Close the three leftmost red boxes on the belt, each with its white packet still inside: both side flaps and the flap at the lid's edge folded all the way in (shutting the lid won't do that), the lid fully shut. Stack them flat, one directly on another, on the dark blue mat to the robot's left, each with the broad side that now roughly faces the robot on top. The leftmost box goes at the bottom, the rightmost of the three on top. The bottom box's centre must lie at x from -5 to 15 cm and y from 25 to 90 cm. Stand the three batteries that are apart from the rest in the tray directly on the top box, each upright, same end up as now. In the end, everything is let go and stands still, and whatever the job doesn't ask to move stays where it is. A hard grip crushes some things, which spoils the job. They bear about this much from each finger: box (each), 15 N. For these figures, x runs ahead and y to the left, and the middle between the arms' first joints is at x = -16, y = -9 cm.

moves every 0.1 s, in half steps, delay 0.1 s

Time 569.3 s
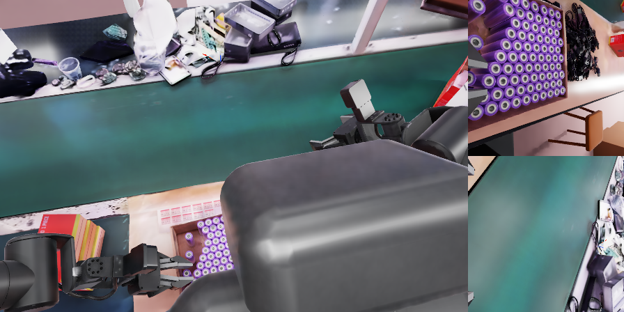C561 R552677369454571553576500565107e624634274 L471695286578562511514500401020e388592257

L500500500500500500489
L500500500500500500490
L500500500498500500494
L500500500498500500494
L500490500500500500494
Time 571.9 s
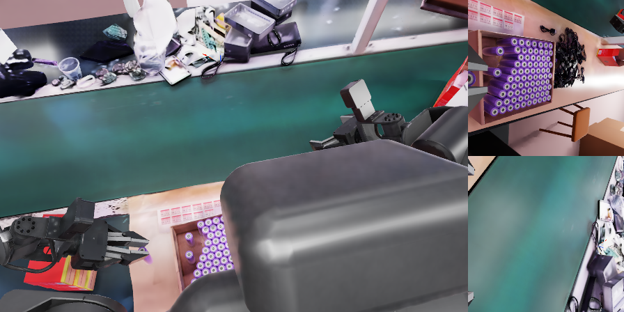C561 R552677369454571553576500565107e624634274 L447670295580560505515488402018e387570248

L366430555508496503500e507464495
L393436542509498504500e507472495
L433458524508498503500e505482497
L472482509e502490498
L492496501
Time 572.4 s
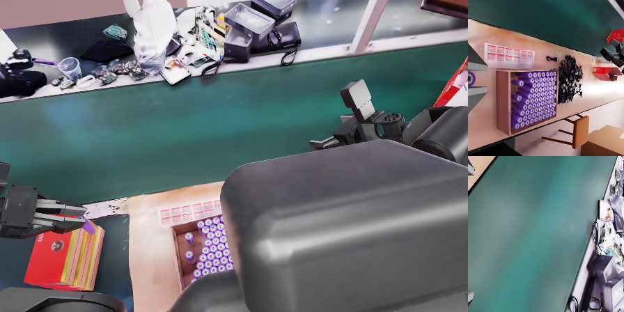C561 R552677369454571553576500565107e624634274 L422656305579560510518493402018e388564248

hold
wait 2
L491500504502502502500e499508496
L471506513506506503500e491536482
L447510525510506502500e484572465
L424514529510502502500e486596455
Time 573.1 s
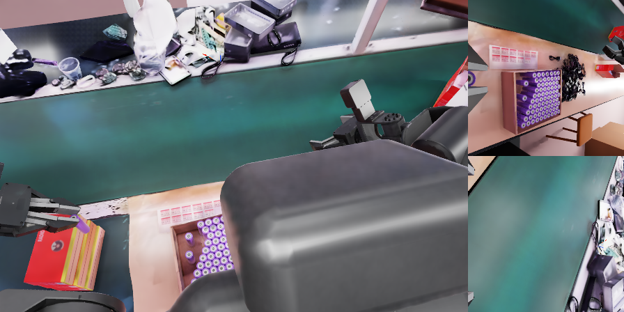C561 R552677369454571553576500565107e624634274 L416657307579561508514496401018e388570245

L413514523510496502500e492600456
L420514514508490501500e499586461
L446512504504490501500e503558474
L477502504e502526490
L493498503
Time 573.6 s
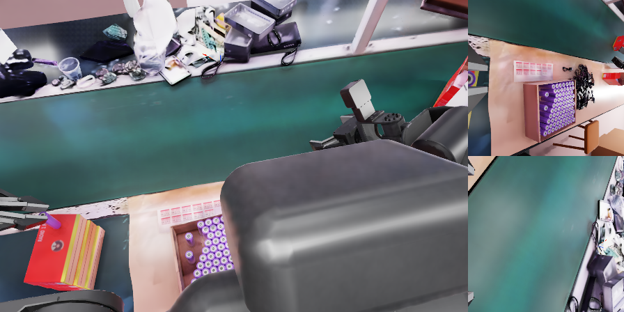C561 R552677369454571553576500565107e624634274 L400660309577562514518500402018e386587237

hold
hold
hold
L502510500
L502520500
L500516502
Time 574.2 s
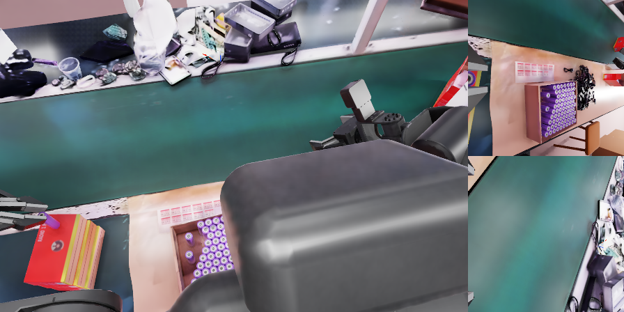C561 R552677369454571553576500565107e624634274 L401662309577562513517500402018e386589236

L499508504
L499504504
hold
L500502500500500500517
L498502500498500500517
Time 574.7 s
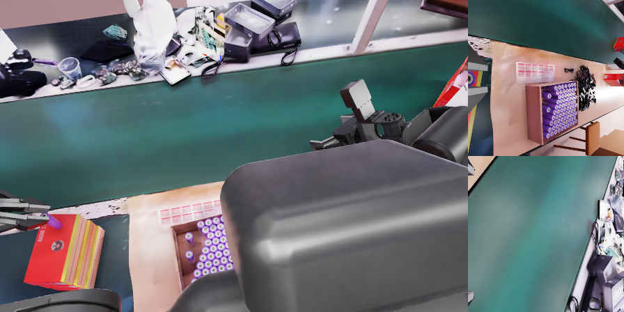C561 R552677369454571553576500565107e624634274 L401663309578562514517500402019e387593235

L498502500498500500513
hold
hold
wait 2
L500488500
L500476500
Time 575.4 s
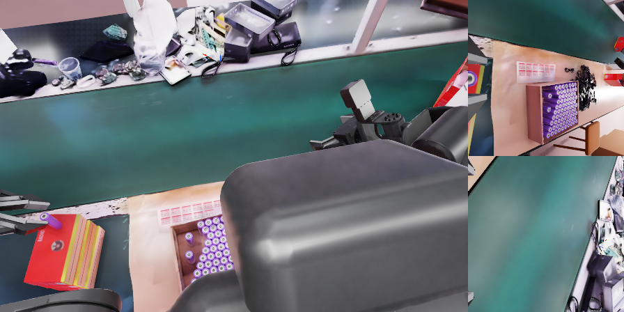C561 R552677369454571553576500565107e624634274 L400663309578561514518500402033e387593235

L502476498
L503482494
L511480494
L519478493500498500500
L524478490
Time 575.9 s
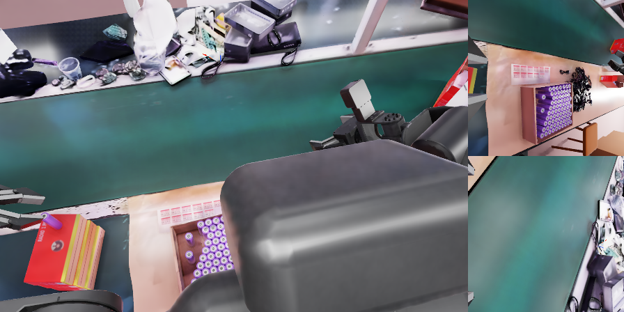C561 R552677369454571553576500565107e624634274 L402655310577561516519502402033e386581238

L525482486
L524478490498500500500
L524474492
L524474492498498500500
L523474494
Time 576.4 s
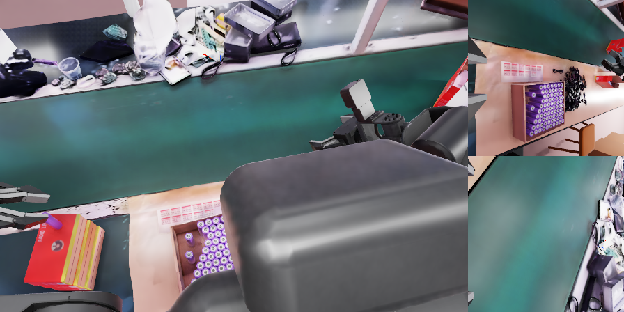C561 R552677369454571553576500565107e624634274 L408650308577561516520500402033e388567241

L524474492498498500500
L523474494
L523474494500498500500
L523474494
L515484495
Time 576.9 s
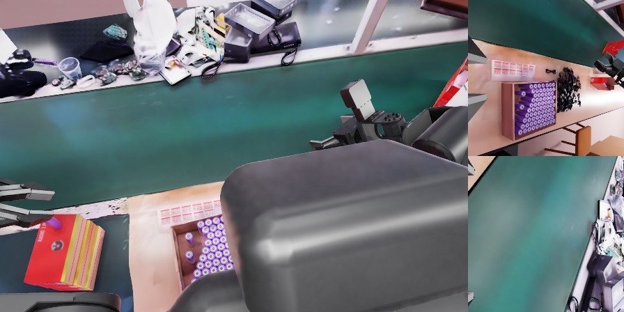C561 R552677369454571553576500565107e624634274 L413644307577562517522500402033e390558242

L507494497
hold
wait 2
L509510497498498500500e498504500
L531542487492498497500e491524494
L562580473487500494500e484554489
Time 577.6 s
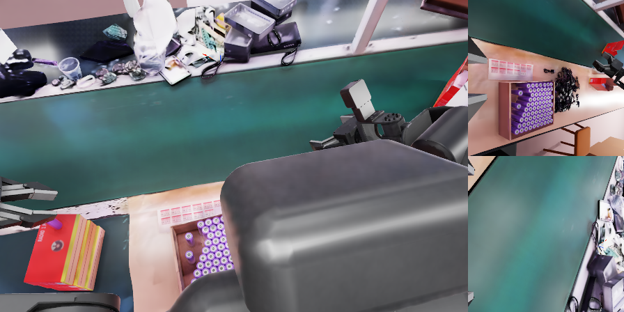C561 R552677369454571553576500565107e624634274 L416646306577562517523498403033e390560241

L594608462485500491500e478578486
L619620459487502492500e481594482
L636620458491504492500e486608479
L645608465499504496500e494612477
L644588477506502501500e502608476
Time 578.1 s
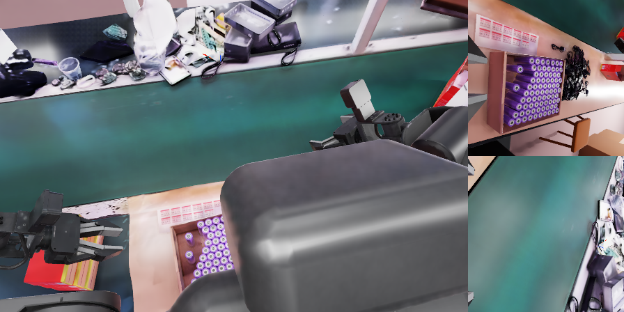C561 R552677369454571553576500565107e624634274 L445677296579561510522489403033e387581236

L634564492510502502500e510600477
L613540504514500501500e513586482
L583524513516498501500e515566484
L550510507510498500500e510540488
L522502502e505516495
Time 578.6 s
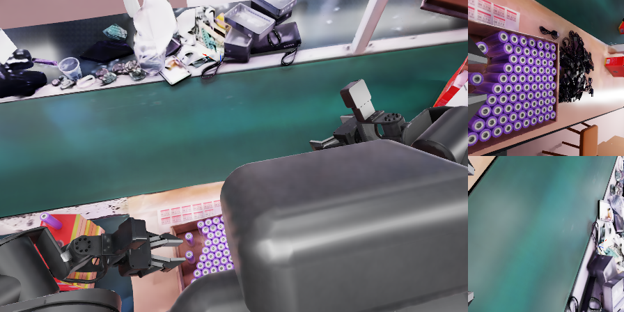C561 R552677369454571553576500565107e624634274 L468688296577562517522499402033e388599232

L506500501
hold
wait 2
L506510501500500500494
L510516502498500500494
L512520502498500500495
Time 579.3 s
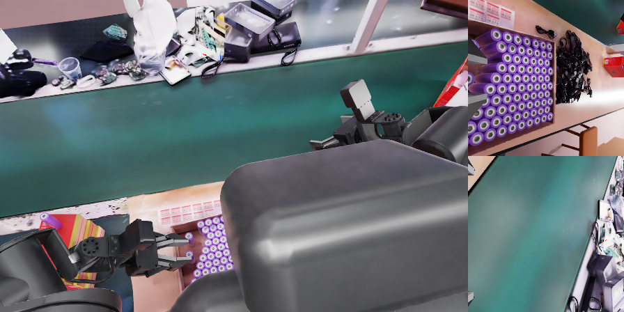C561 R552677369454571553576500565107e624634274 L470689297577561518522500402031e389603231

L511520504
L506518501
L502516500
L500516500
L500516500
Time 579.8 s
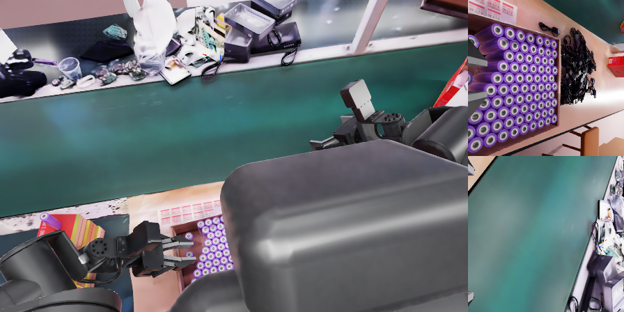C561 R552677369454571553576500565107e624634274 L472694297577561517522500402028e392609230

L498516500
L500516500
L500510500
hold
L500502500500500500494
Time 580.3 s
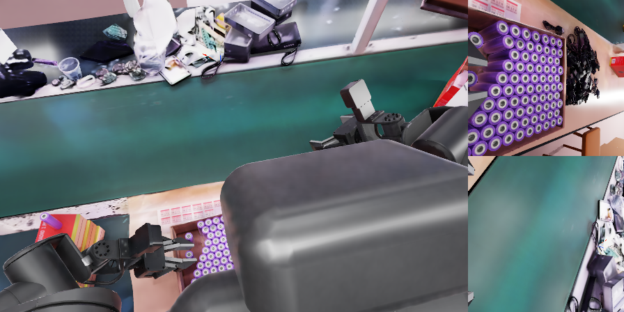C561 R552677369454571553576500565107e624634274 L472696297577561517522500403028e393611230

L500500500500500500494
L500500500500500500488
L500500500500500500488
L500500500500500500489
L500500500500500500490
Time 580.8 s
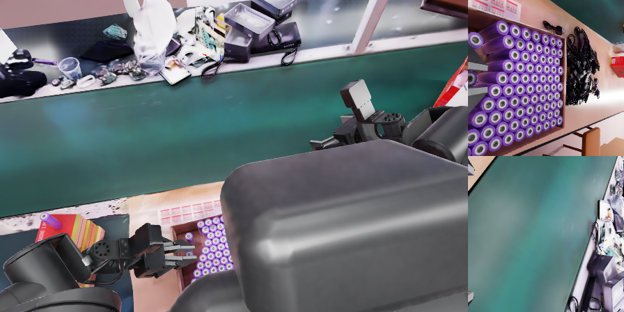C561 R552677369454571553576500565107e624634274 L472696297577561517522500403018e393611230

L500500500500500500494
L500500500500500500494
L500490500500500500494
L500480500500500500504
L500458500
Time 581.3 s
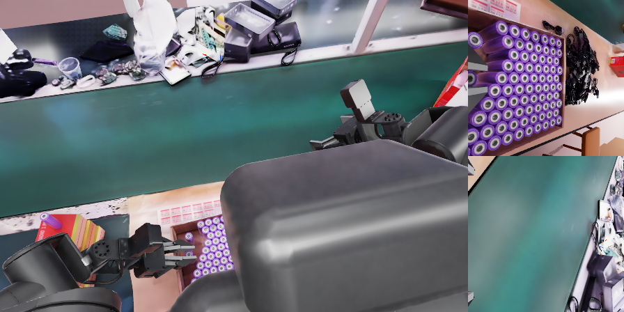C561 R552677369454571553576500565107e624634274 L472695297577561517522500403018e392608231

L500440500
L500432500
L500434498
L498454498500504502500
L496474497500506502500
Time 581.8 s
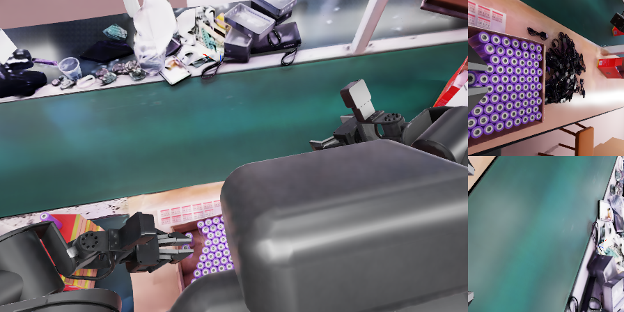C561 R552677369454571553576500565107e624634274 L472680297577562517522500402018e388596233

L494482499500506500500
L494480501502508500500
L496488501
L500494502
hold
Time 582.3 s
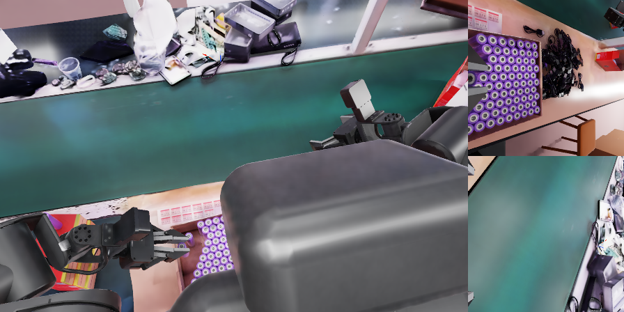C561 R552677369454571553576500565107e624634274 L471678297577562514518500402018e387591234

hold
L490494500498500498500e500492502
L460486499491504496500e497474506
L416476501484506497500e495450507
L378456512486502497500e497430506
L352432522492498499500e501418496
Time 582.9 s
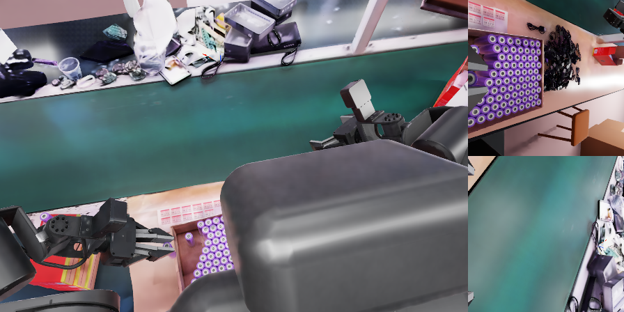C561 R552677369454571553576500565107e624634274 L457671297581559505513490401018e387583235

L337410525498494500500e507416485
L343402522506494503500e510424477
L371412515509494504500e512440478
L419440508508494503500e509464483
L465478502e504484491
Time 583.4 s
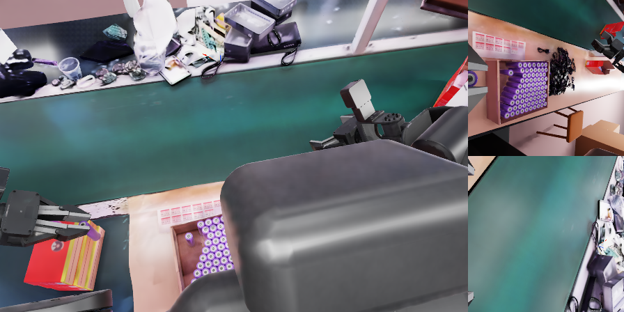C561 R552677369454571553576500565107e624634274 L424649301580559510517493402018e388568232

L492496501
hold
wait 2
L487504502e498508500
L459516503504498501500e496526501
L430532504508498501500e491548503
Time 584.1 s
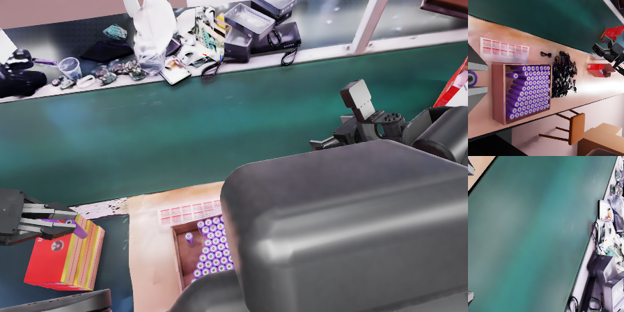C561 R552677369454571553576500565107e624634274 L421649301580559511518494402018e388568231

L411548496507498505500e491564504
L410556490507498505500e493566507
L426550484505500505500e496558509
L453536487e499538506
L483516495e500516502
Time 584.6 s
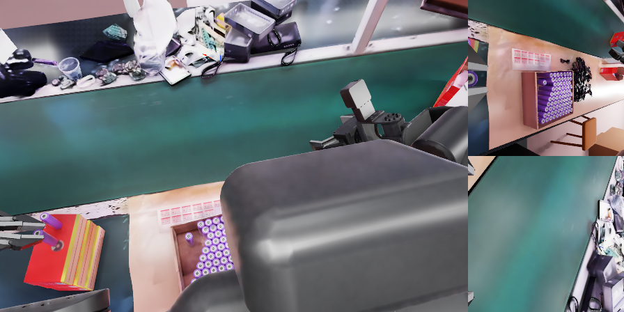C561 R552677369454571553576500565107e624634274 L401661298578561514518500402018e386581232

L496504499
hold
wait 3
L502510500
L500520500
L500518500
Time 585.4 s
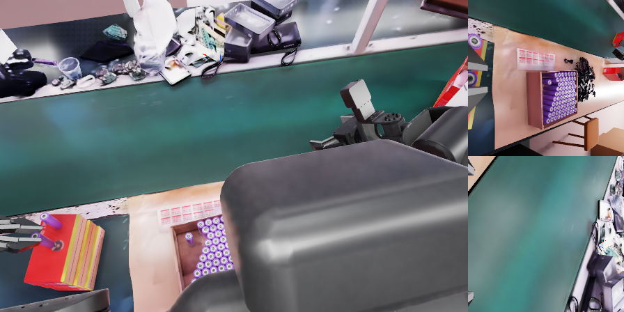C561 R552677369454571553576500565107e624634274 L400663298578561514518500402018e386584233

L500512500
L500506500
hold
L500502500500500502517
L500502500500500502517
